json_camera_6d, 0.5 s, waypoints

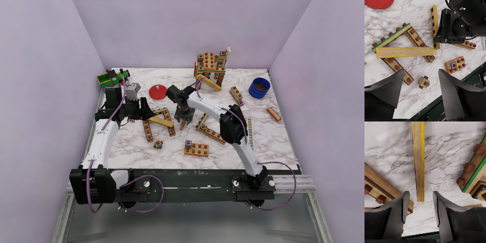R 7 -6 1019, 5 26 96, 95 28 -13, 47. L -170 -42 865, 53 -23 81, 85 12 -52, 66. Camera 939, 2 -48 -87
{"right": {"position": [0.007, -0.006, 1.019], "rotation": [0.302, -0.924, 0.236, 0.952, 0.277, -0.130], "gripper": 0.047}, "left": {"position": [-0.170, -0.042, 0.865], "rotation": [-0.022, -0.964, -0.264, 0.846, 0.123, -0.519], "gripper": 0.066}}

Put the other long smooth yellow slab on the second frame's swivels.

{"right": {"position": [0.007, 0.003, 1.037], "rotation": [0.303, -0.924, 0.232, 0.952, 0.281, -0.124], "gripper": 0.047}, "left": {"position": [-0.170, -0.042, 0.866], "rotation": [-0.022, -0.964, -0.264, 0.846, 0.123, -0.519], "gripper": 0.065}}
